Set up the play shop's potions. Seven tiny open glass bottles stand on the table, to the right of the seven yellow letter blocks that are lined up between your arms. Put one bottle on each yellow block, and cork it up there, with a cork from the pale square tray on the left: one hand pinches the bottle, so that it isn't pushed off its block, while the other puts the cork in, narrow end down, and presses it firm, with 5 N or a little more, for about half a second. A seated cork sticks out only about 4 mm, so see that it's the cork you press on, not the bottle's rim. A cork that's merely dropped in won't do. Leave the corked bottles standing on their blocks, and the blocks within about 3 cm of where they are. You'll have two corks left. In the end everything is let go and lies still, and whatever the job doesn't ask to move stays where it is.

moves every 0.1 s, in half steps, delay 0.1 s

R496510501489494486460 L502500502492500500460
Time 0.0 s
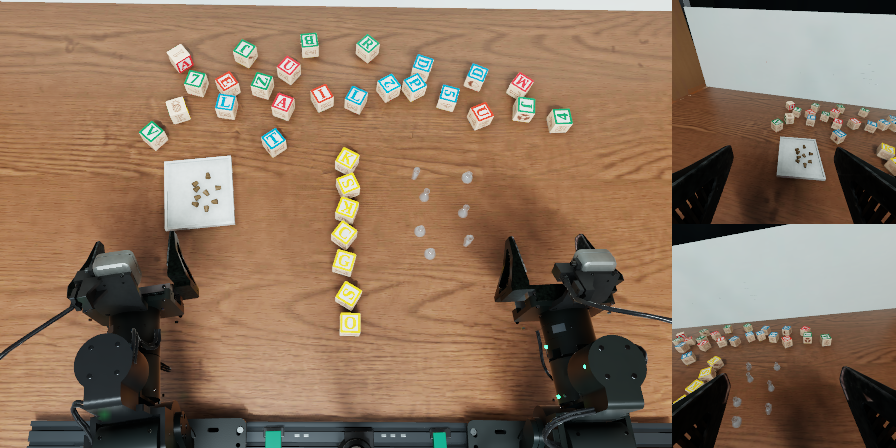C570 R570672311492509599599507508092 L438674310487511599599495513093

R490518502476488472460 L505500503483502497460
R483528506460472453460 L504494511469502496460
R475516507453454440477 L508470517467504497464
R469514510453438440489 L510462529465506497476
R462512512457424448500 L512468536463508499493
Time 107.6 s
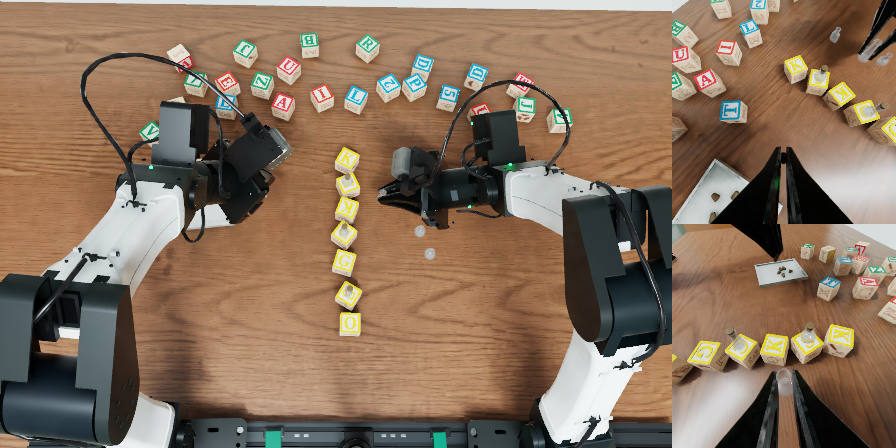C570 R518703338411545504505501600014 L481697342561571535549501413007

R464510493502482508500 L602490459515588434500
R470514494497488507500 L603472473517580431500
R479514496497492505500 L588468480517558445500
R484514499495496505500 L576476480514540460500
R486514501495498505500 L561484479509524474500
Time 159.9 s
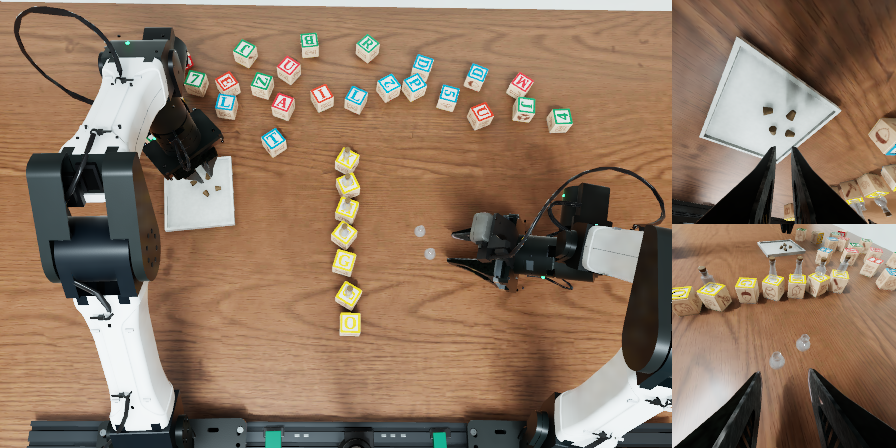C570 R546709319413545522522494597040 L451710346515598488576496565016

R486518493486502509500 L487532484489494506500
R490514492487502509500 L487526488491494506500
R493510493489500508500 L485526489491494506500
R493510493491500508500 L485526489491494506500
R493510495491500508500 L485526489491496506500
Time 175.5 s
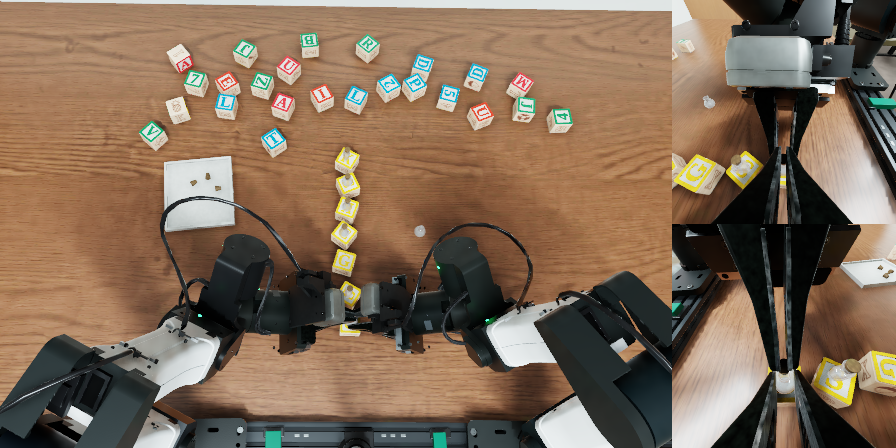C570 R508709291409542497497501600017 L510701291591541502504497400007

L500506500
L500506500496500501500
L500508498
L500506498496500501500
L498508498
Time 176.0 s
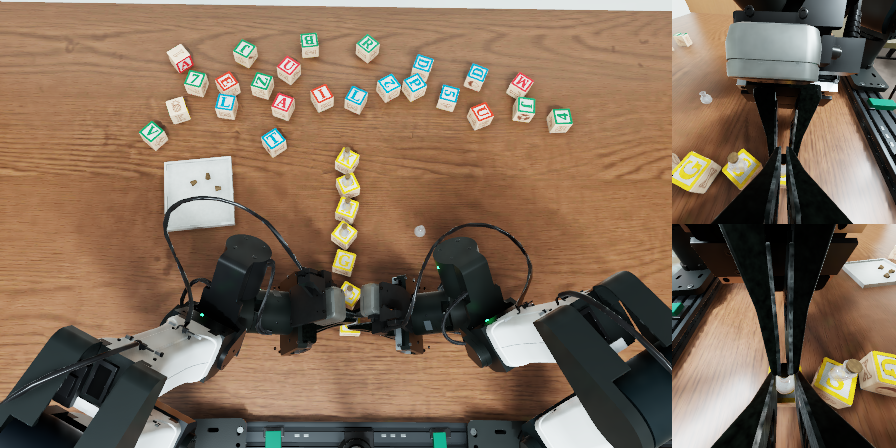C570 R508709291409542497497501600017 L510702291591542502504494400007

L498504498
hold
hold
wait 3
L500502498498500500508
L500502498498500500508
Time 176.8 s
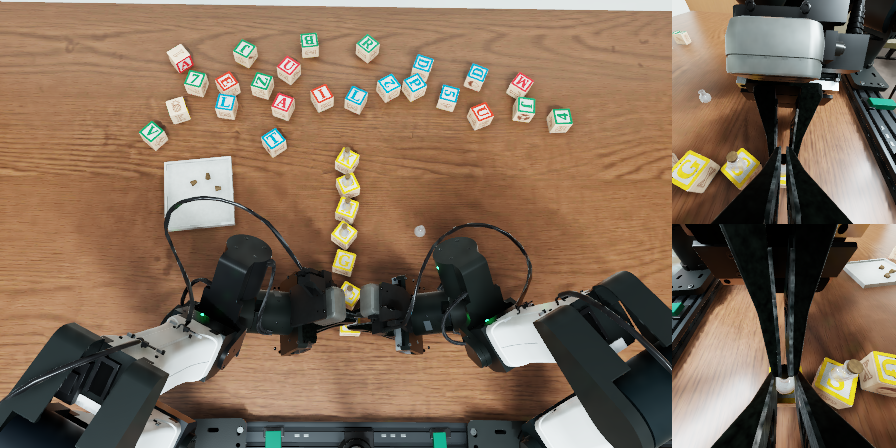C570 R508709291409542497497501600017 L510703291591542501504494400010

L500500498498500500505
hold
hold
hold
L503488504505500497500
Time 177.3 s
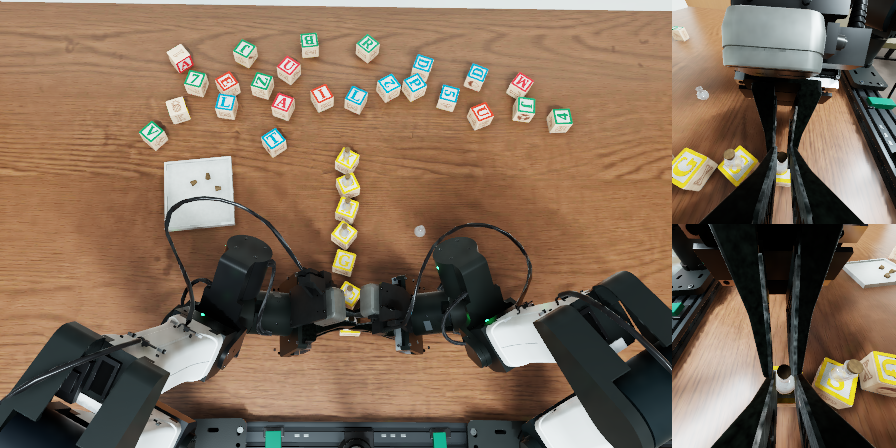C570 R508709291409542497497501600017 L510703291591542501504492400014

L503480505509500496500
L506480507515502495500
L508482509521502494500
L506490507517502494500
L500498500508502498500
L497506495
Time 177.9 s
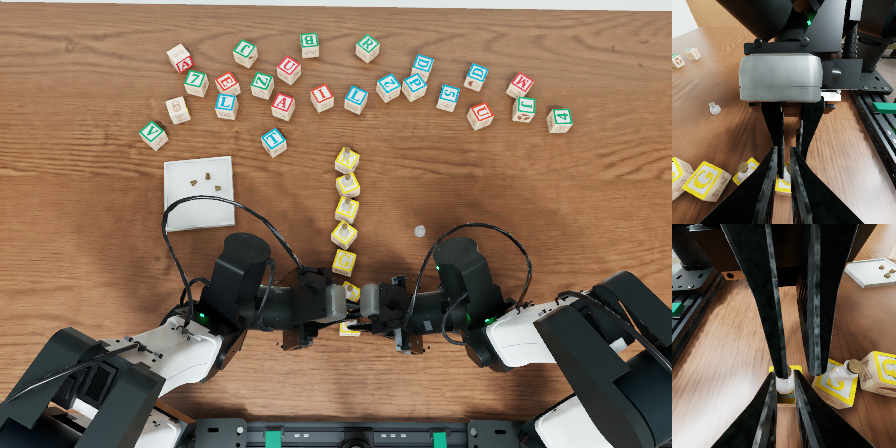C570 R508709291409542497497501600017 L511699293592538504504500400014

L496508493
L498506492
L496508493
L497506495
L499504496
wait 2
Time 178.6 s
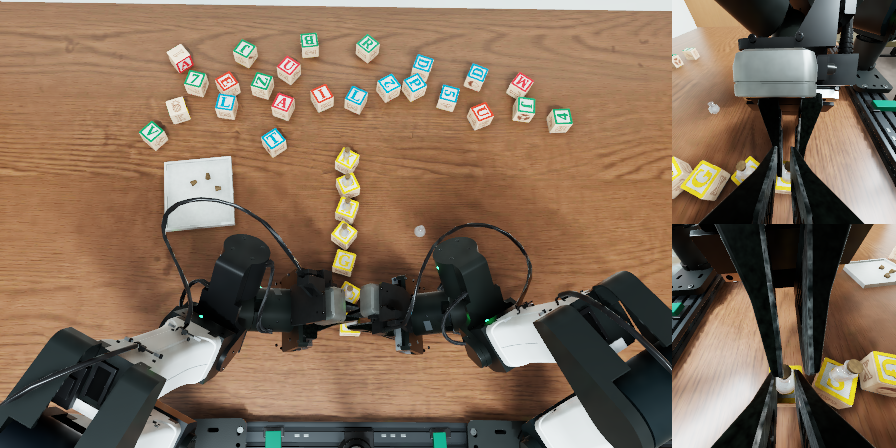C570 R508709291409542497497501600017 L511700293592539504504501400014

L499502494500500500485
L500502490500500500485
L501500494
L500496502
L501494506
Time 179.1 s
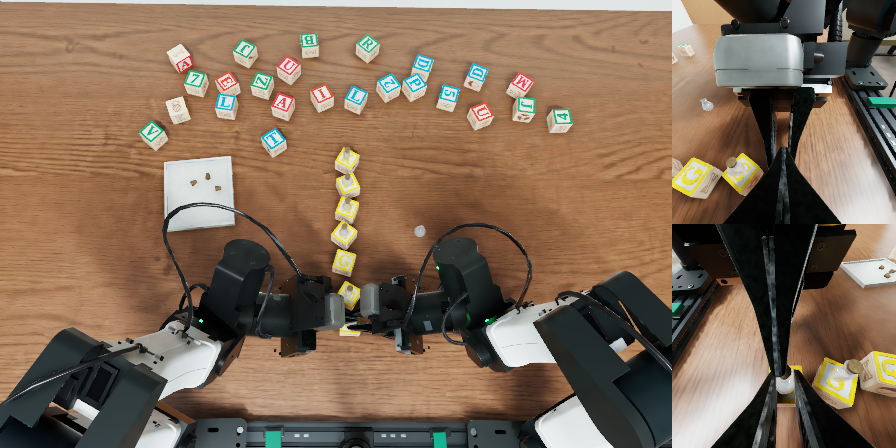C570 R508709291409542497497501600016 L510701291592539502503500400000

L501494506
L501494506
L501494506
L501494506
L501494506
L501494506
L501496504
L501496504
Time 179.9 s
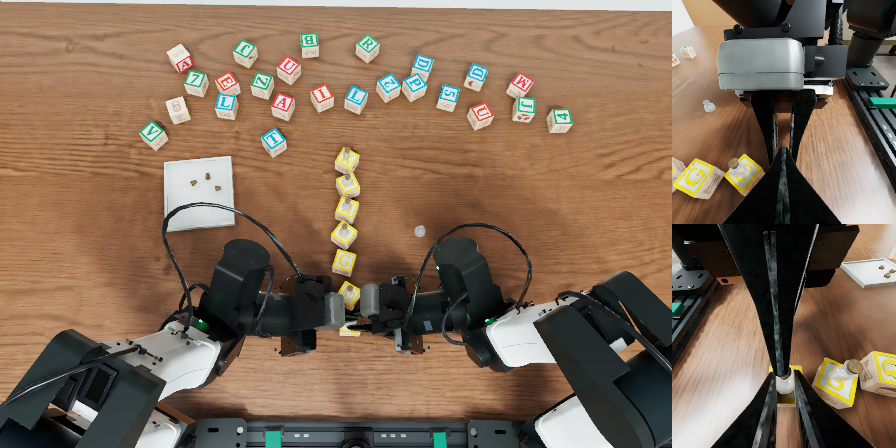C570 R508709291409542497497501600016 L511701291592539503503501400000

L501496504
L501498504
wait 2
L502500502
L502502500
L500508500496500503500
L498516498493500504500
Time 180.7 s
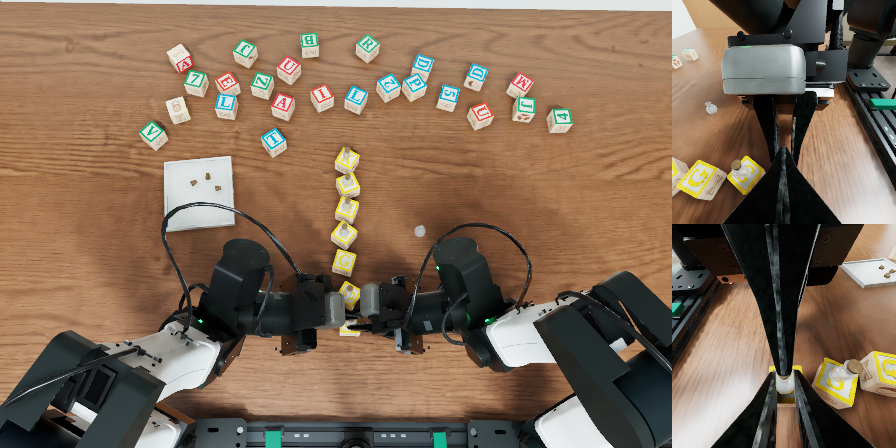C570 R508709291409542497497501600016 L511700291592538504503502400000

L497518496493500506500
L499518496493500504500
L499516494495500503500
L496518493493500504500
L494520493493500506500
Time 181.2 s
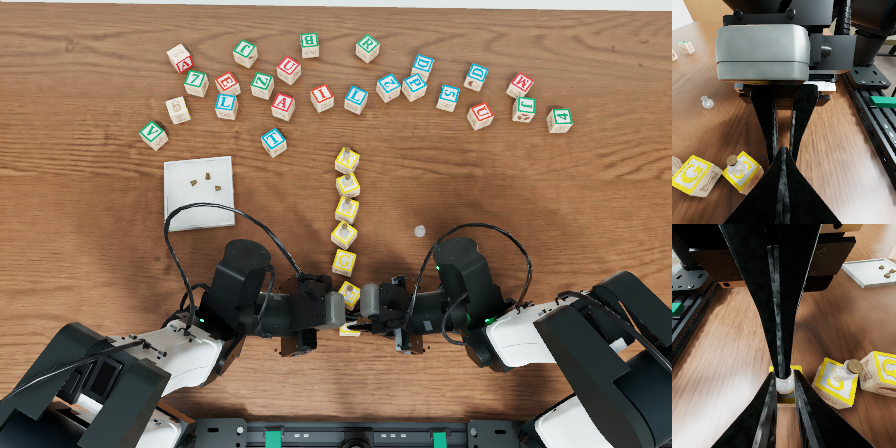C570 R508709291409542497497501600016 L510702291592540503504499400000

L492524491491498508500
L488532492490496510500
L486540491489494515500
L482546491487492517500
L480552492486490519500
L480550492488490519500
L478552494488488521500
L478552494488488519500
L478550494488488519500
L478552492488488519500
L478552492488488521500
L478552492488488521500
L478552492488488521500
L478550494488488519500
L478550494488488519500
L478550494488490519500
L478552492488490519500
L478550492489490518500
L489530494494494511500
L497510496499500504500
L500494500502500500500
L503480504507502496500
L503470505513502493500
L506462507517502492500
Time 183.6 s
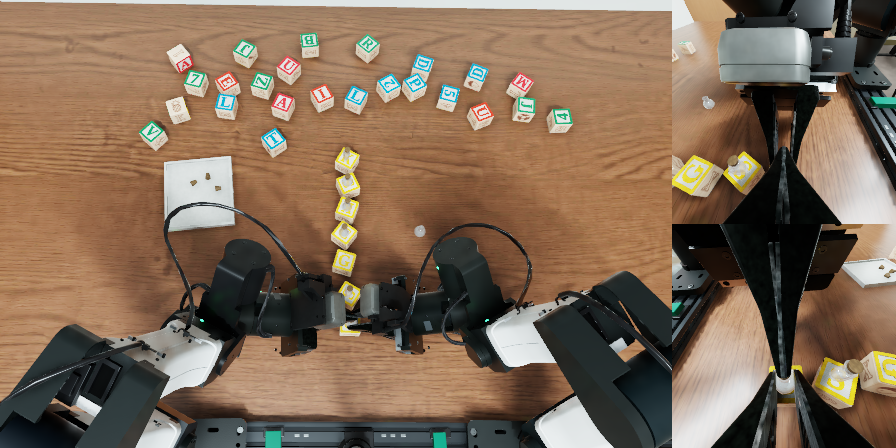C570 R508709291409542497497501600016 L511700292592539504504501400000

L505458505519502492500
L505452505520502490500
R500496502502500500518 L484462503513502493500
R500494502502500502518 L465472499505502497500
R499480504507500505510 L456478497500504500500
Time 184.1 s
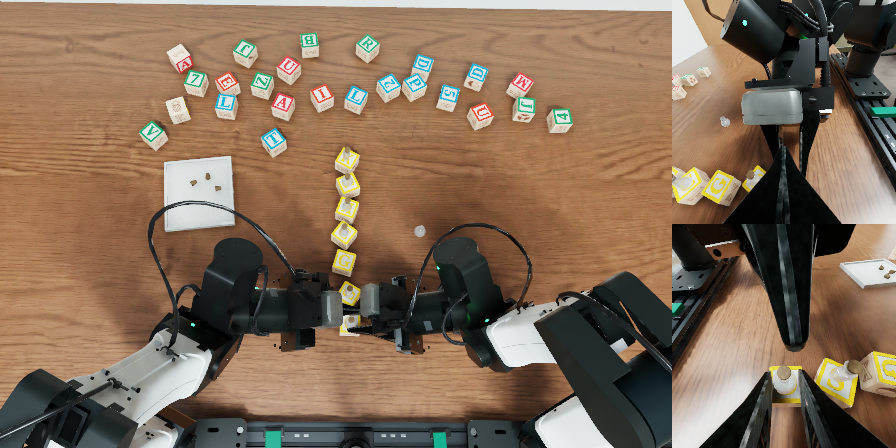C570 R508708291409542497497500600033 L508694292593536508506507400000

R497470505511500506500 L458476496502506500500
R496460503516500509500 L447476503499500504517
R501458496516500509500 L432478508496492509517
R504464491514500507500 L436480527503470516511
R506468491514500507500 L446484546511454522500
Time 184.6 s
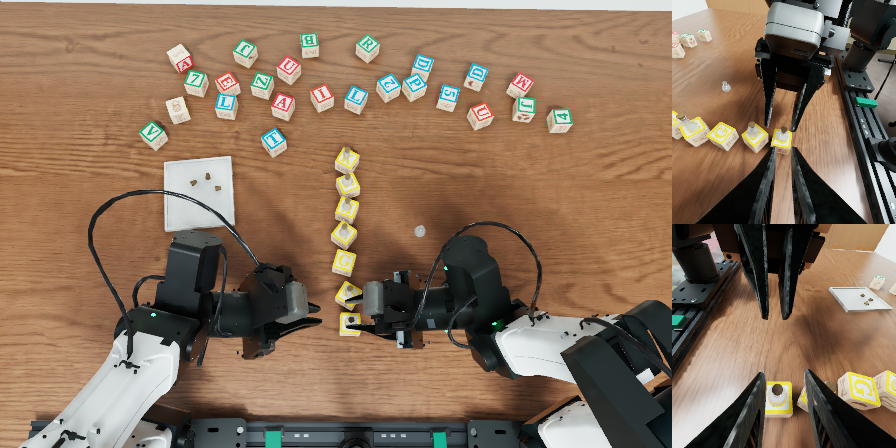C570 R507699292407536501497488599033 L495693292589545511515494401016

R514484491504500501500 L450500557502436530500
R521498494495500497500 L447524560481418535500
R534502497491500494500 L443540561468406535500
R541498502493500493500 L441542563466398533500
R542486508497498496500 L435538571464394532500
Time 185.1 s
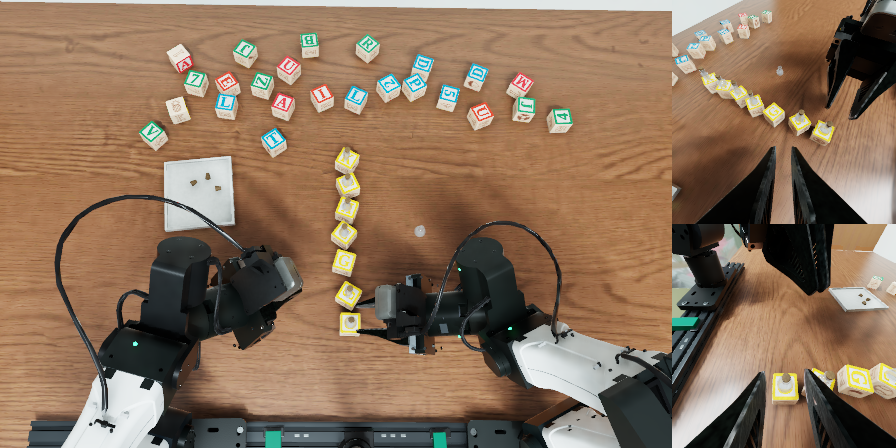C570 R513699289408540500498497600033 L488693302566562543555500416016

R540476516502496500500 L430526576465390530500
R542476526506496501507 L431518580468390525500
R543478532508498500507 L431516573468390523500
R544482544513500502500 L433512571469392519500
R544488554515504501500 L437506572472394514500
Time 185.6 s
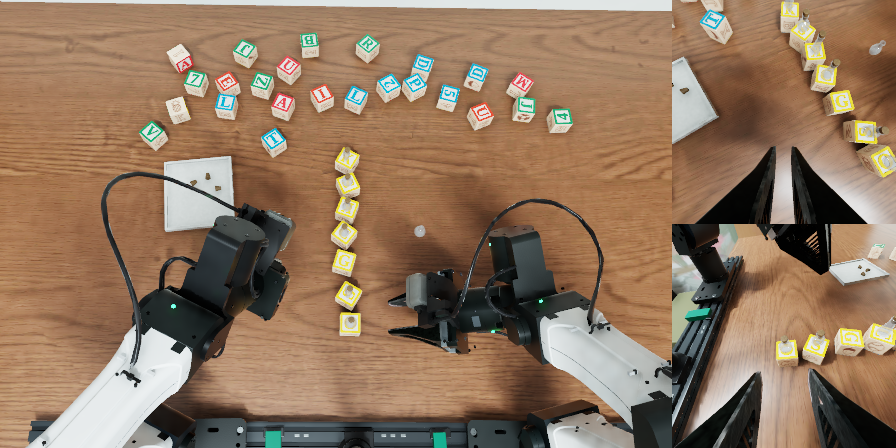C570 R524698292410544499503507600040 L478699313521584549594497465016

R544498565515506503500 L441506569473396508500
R543502571515510503500 L444506565472398504500
R543504571513512502500 L446506564473398497500
R545504568509514502500 L448508564474398495500
R545506570507514503500 L449510561475400489500
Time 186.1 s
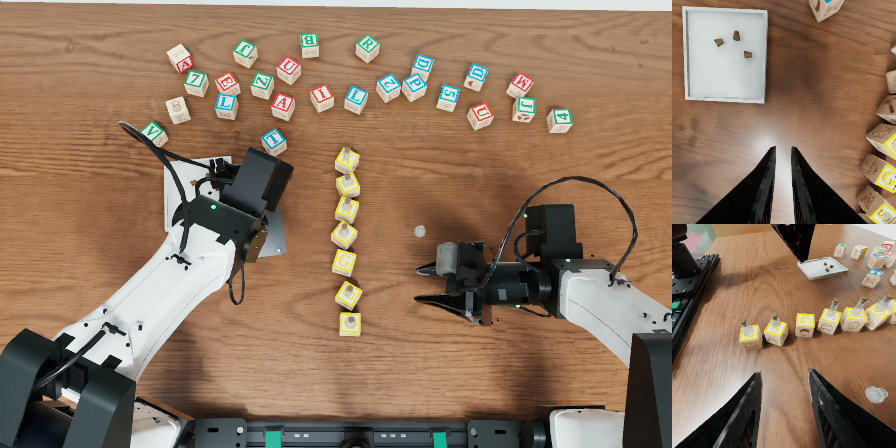C570 R534699305411543511513502599040 L469702324491595529596501527016

R545510570504516501500 L453514561474400485500
R545510568502516502500 L457516558476402480500
R547508570502516502500 L465520556476402474500
R541514569502516502500 L468520552479404469500
R534518567504514501500 L470522551481404467500
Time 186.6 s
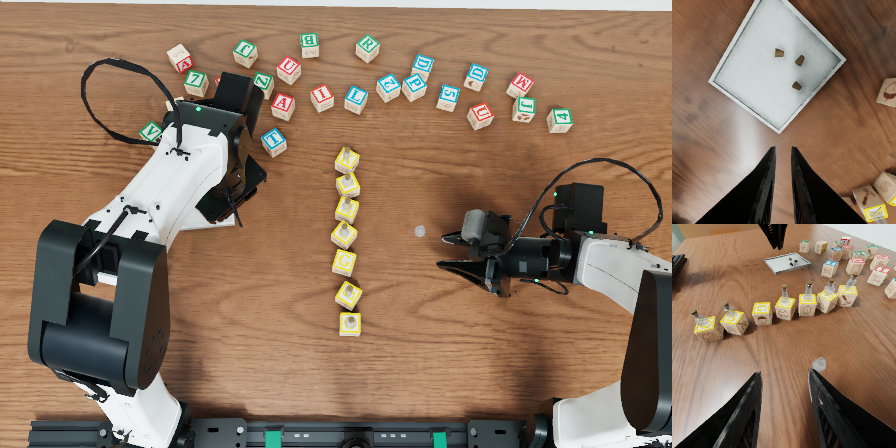C570 R543701319413543523525500597040 L460704336491599506562500578016

R516524550498512502500 L471522549484404462500
R504530538495510503500 L474524550486404460500
R493530524490506502500 L476522544488412462500
R488534511486504503500 L481520539490418461500
R482534504486502501500 L493526516490444473500
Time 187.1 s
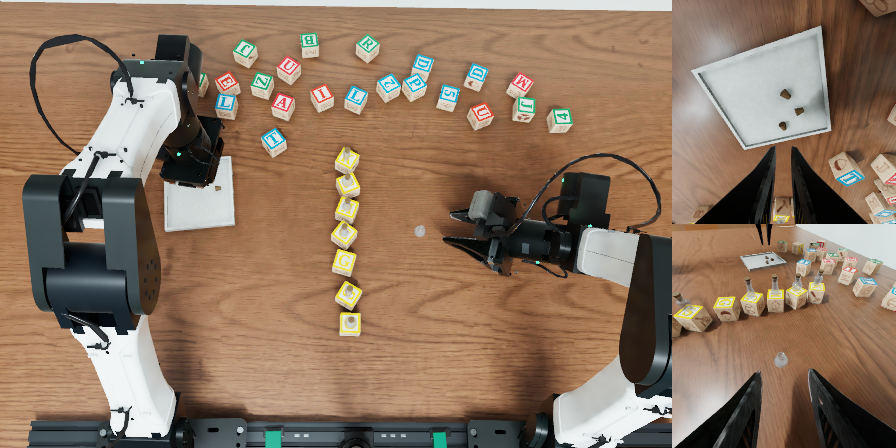C570 R545705327414541529530495595040 L453707346512599502508497600016

R480536500488502500500 L502532498491468484500
R481536498488502500500 L506536491494486491500
R484540491484504499500 L504544479491492494500
R489538488483504497500 L502546469489496496500
R491534487483504497500 L500540471489496496500
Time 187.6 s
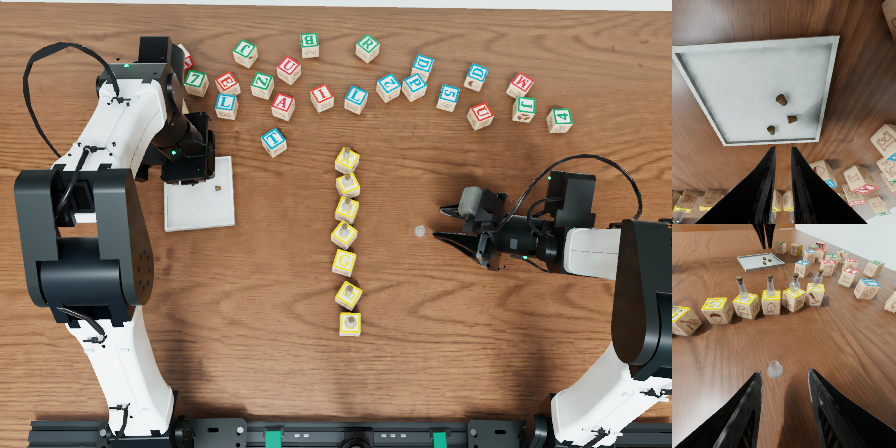C570 R542708329413540530530495595040 L453710348518598504495496600016

R494530489485502497500 L499532476489498498500
R496528489487502498500 L498524480491498498500
R498526488489502498500 L498522482491498498500
R498524488489502498500 L498522480491498498500
R498524488489502498500 L498522480491498498500
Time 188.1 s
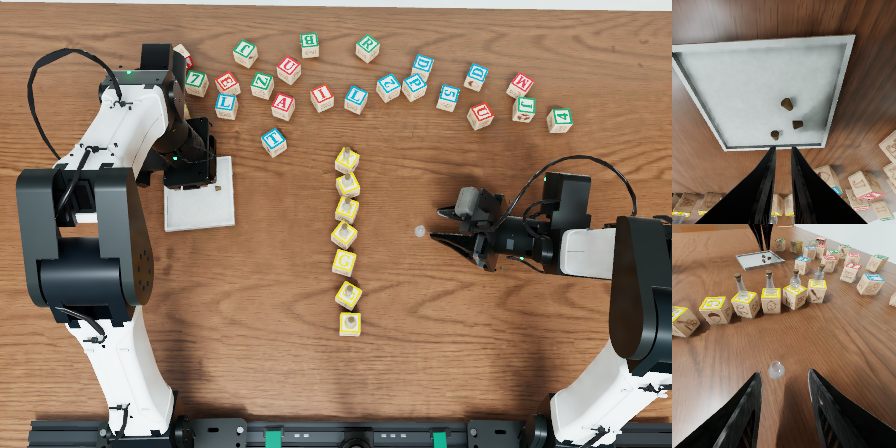C570 R542709329413540530531497595040 L453711347518598504494497600016

R498522488489502498500 L496522480491498498500
R498518490493500497500 L497516486492498500500
R499512494 L496514493
R500506498 L497510495
R500504498 L497506495
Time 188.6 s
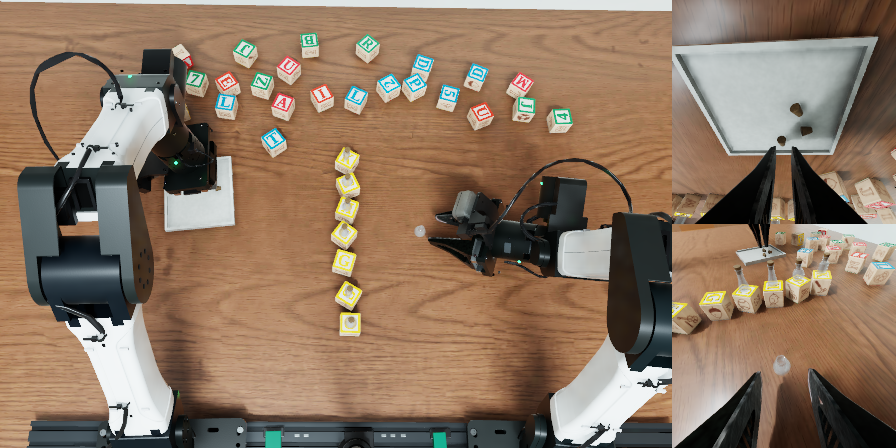C570 R541711328414542528531500595040 L453713345519598501494500600016

hold
hold
hold
hold
R494508499 L500506498500492500500
R488516500 L499508496500486500500
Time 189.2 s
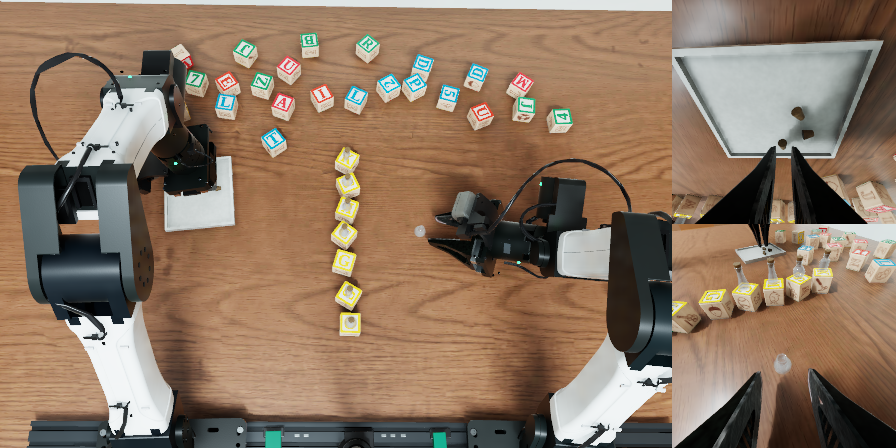C570 R541712328414542528531500595040 L453714345519598501493501600016

R490516500 L498510492498486500500
R490514500 L498506500500490500500
R491510506 L499506504502494500500
R491508506 L499506504
R491508504494504501500 L500510500
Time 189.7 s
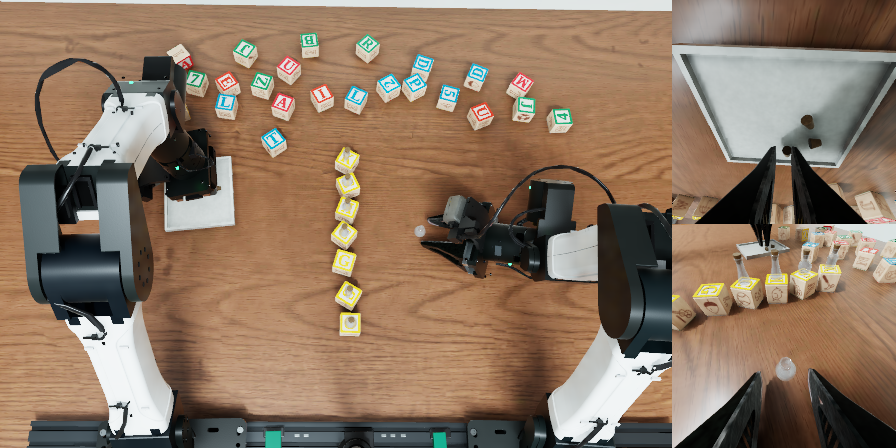C570 R538715328414542528530499595040 L453715344519598500487502599016

R489506506 L500512500
R491504506 L500512502
R493504506 L500510502
R497502505 L500508502
R499500504 L500504502
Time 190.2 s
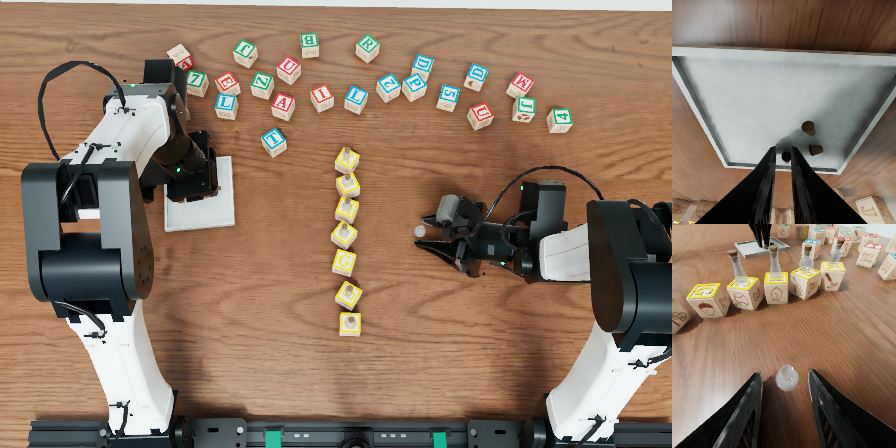C570 R536716328414542528530500595040 L453717344519598500487502599016

L500504502
L500504502
L500504502
hold
hold
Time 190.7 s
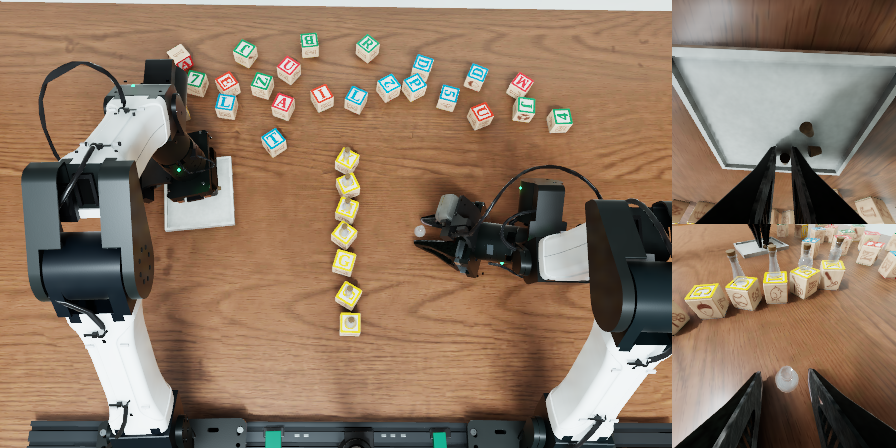C570 R536716328414542528531501595040 L453717344519598501487502599016

hold
hold
hold
R500500500502500500473 L502508498
R500500500502500500473 L501514496
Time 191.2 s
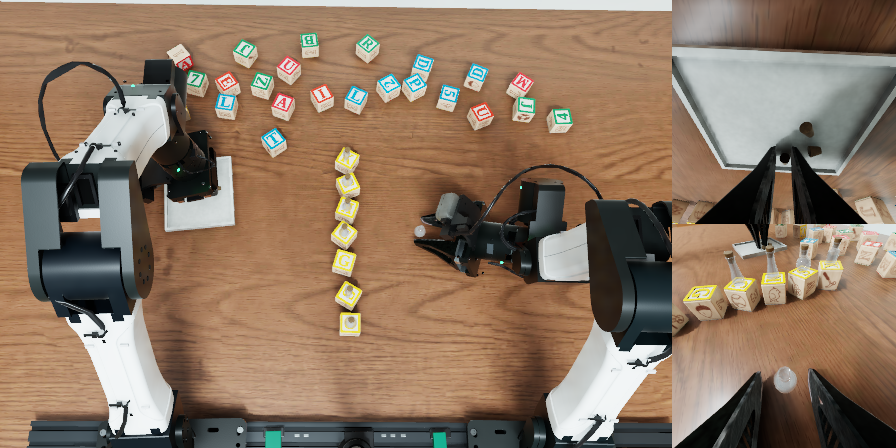C570 R537716329414542528532501595026 L453717344519598501486502599016

R500500498500500500487 L501512494498500500490
L501512494496502501490
L502512489494502501500
L501512485492502502500
R500500498500500500507 L501512485492502502500
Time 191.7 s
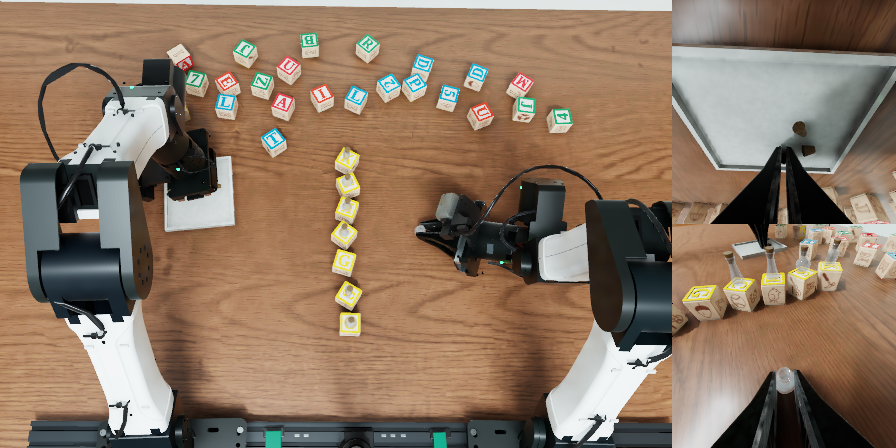C570 R537716329414542528532500595017 L453717345519598503486499599007

L502512487492502502500
R500494498 L502512489
R500488500 L502512491
R500478500 L503500493496502501500
R500466500 L501488496498502500500
R499468506 L501482496
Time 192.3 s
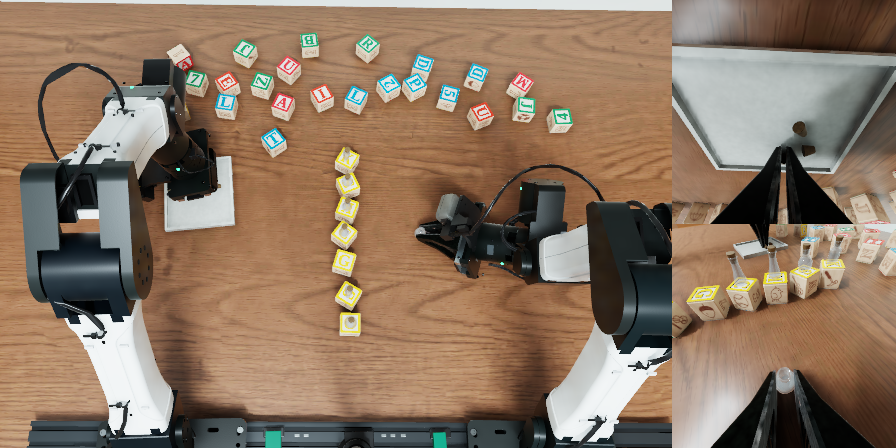C570 R536715327414543527532504595017 L453717345519598503486499599007

R500472510508500498500 L501476496
R500482508 L500472502
R500484508 L500470510
R500484508506498501500 L501470516509502502500
R500484508506498501500 L500470518509502502500
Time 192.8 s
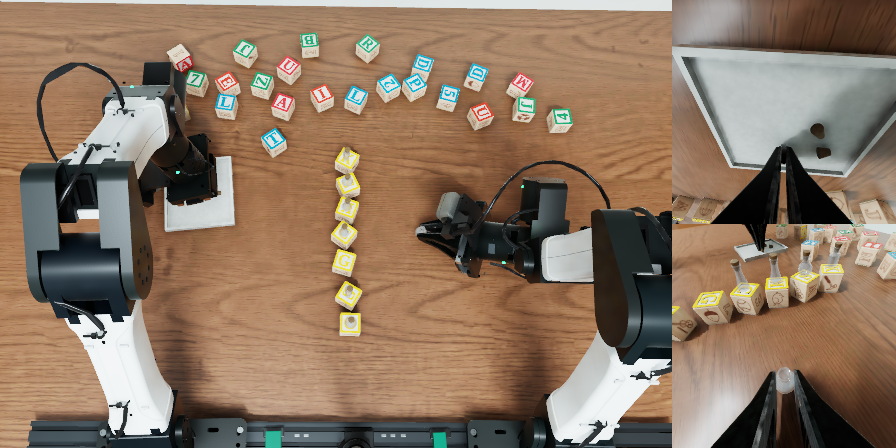C570 R536714328414543527532503595017 L453717342520598498486504599007

R500484508506498501500 L500470518509502502500
R500486510506500501500 L500470520511502502500
R500490508 L500470520511502502500
R499494506 L500470520511502502500
R499496506 L500472518511502502500
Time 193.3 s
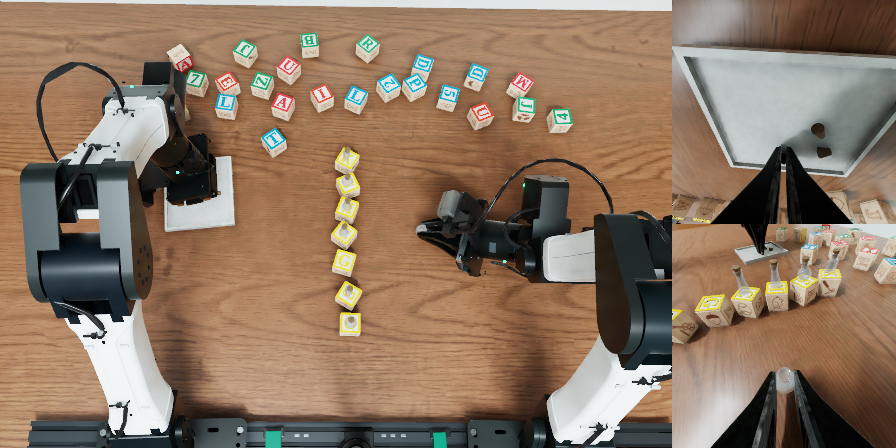C570 R536712328414543528532502595017 L453717343520598499486504599007

R499496506 L501476514509502502500
R501496504 L500480510506500501500
R501496504 L499486506
R501496504 L500494502
R501498504
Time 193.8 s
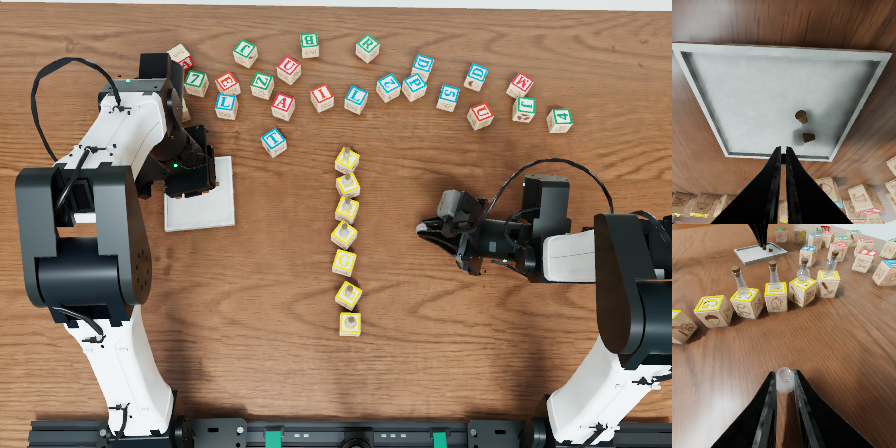C570 R536712328414543528532501595017 L453714345519598503486500599007

R500498502
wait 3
R500496500 L500484498499502504500
R500492500 L500468498498502509500
R500484500 L507450496502524520500
R500478498 L517442494504546532500
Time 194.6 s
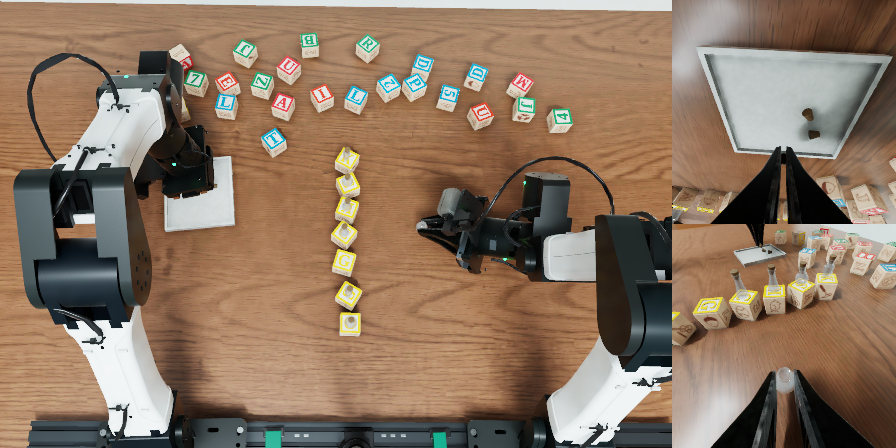C570 R536711329414543529532500595017 L453710343516599499488503599007

R497476496500498500500 L526456487508570537500
R493474495 L525474485510586539500
R486478493500494500500 L522490477512592540500
R479480488500490500500 L517500466510596541500
R472486483500486500500 L519506461512598540500
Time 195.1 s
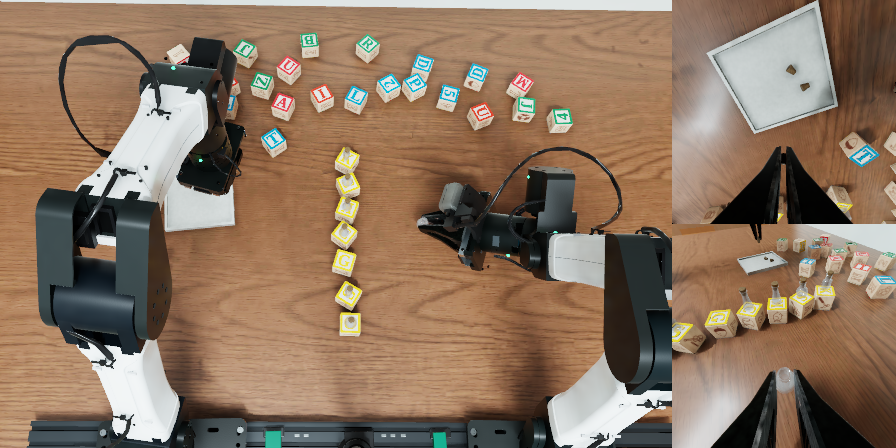C570 R535706328414543527530501595017 L461702340494600506538497592007

R469490480500486502500 L517506462516598540500
R467494478502484502500 L517504462520598539500
R467498476500484500500 L516504460520598537500
R465498477500482500500 L518506460521598534500
R465498479502482500500 L520508459523600532500
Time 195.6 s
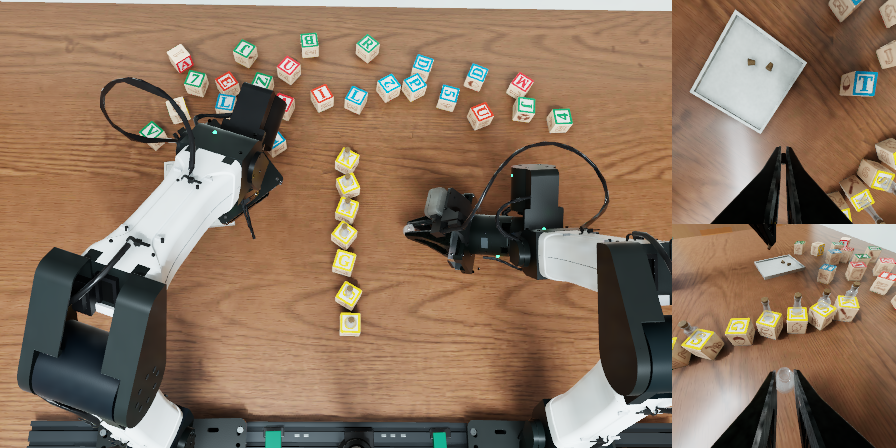C570 R529705324412543518521502598017 L468699336488594533585492552007

R465498479502484502500 L524510458526600529500
R465500477502484500500 L526512456526600525500
R464502475500484500500 L530514455527600521500
R465502477500484500500 L535518452526602515500
R467502478500484500500 L545520450524606509500
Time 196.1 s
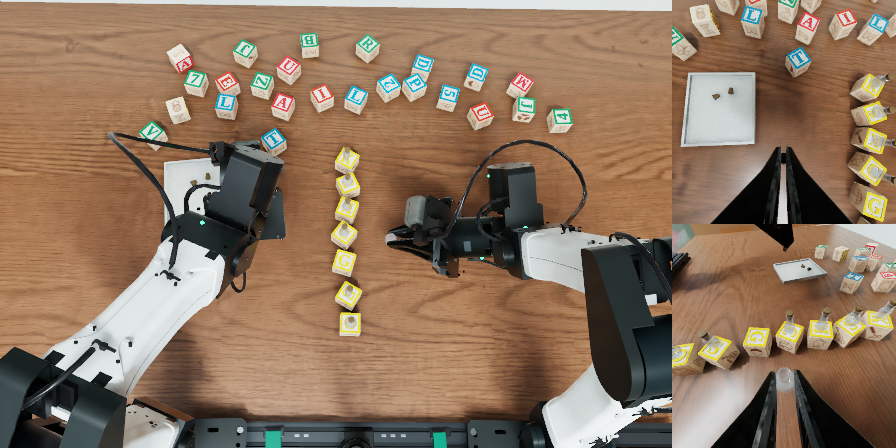C570 R522704320410543510511500599017 L474696331508579561600496493007

R469504478498484500500 L550522447523608503500
R469506478498484500500 L551522449524608497500
R471508477498486500500 L554520446523610491500
R473512479496488501500 L560516443521612483500
R476514480496490499500 L565512438522614477500
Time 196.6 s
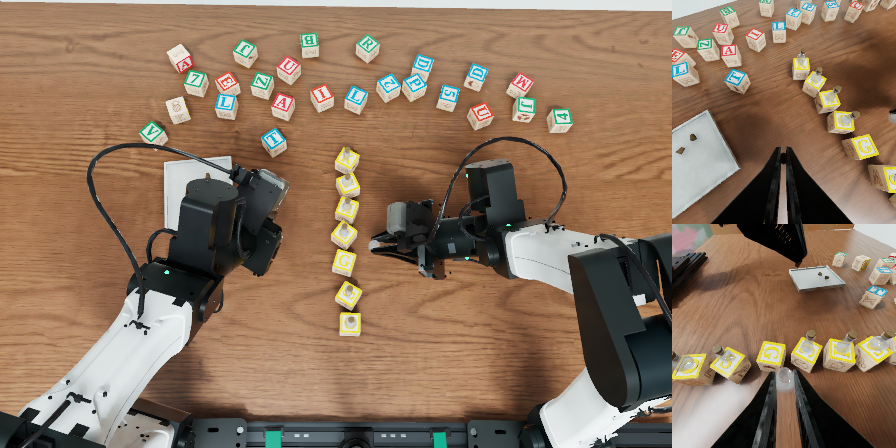C570 R516703317409542502502499600017 L481695327547566559578500438007

R478516484496492499500 L570512435518616470500
R481518488496494499500 L569510429517616464500
R484520491493496497500 L573496438516610458500
R486522493491498498500 L576476454523604452500
R489522494491500498500 L567476470524576458500
